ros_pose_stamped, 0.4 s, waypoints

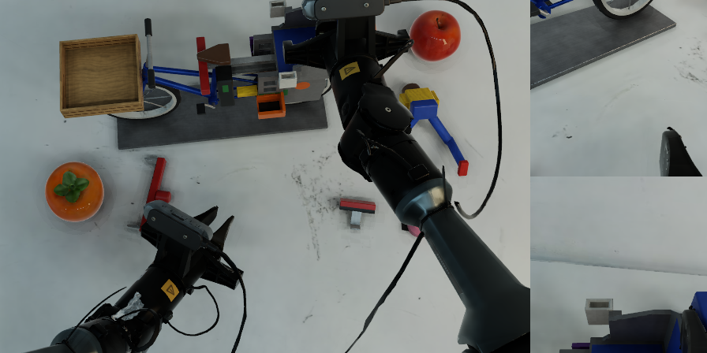R 564 -84 245, 91 12 -40, 13 -99 0, 14. L 342 60 78, 76 -45 -47, -48 -87 6, 19. Camera 96 -8 934, 34 1 -94, 2 -100 0
right_pose: {position: {x: 0.5636, y: -0.0836, z: 0.2448}, orientation: {x: -0.836, y: -0.055, z: -0.545, w: 0.037}}
right_gripper: {position: 0.0139}
left_pose: {position: {x: 0.3415, y: 0.0596, z: 0.0783}, orientation: {x: 0.833, y: -0.200, z: 0.492, w: 0.154}}
left_gripper: {position: 0.0187}

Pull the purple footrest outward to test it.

right_pose: {position: {x: 0.5552, y: -0.0853, z: 0.2500}, orientation: {x: -0.844, y: -0.043, z: -0.534, w: 0.031}}
right_gripper: {position: 0.0000}
left_pose: {position: {x: 0.3415, y: 0.0596, z: 0.0783}, orientation: {x: 0.833, y: -0.201, z: 0.492, w: 0.154}}
left_gripper: {position: 0.0202}
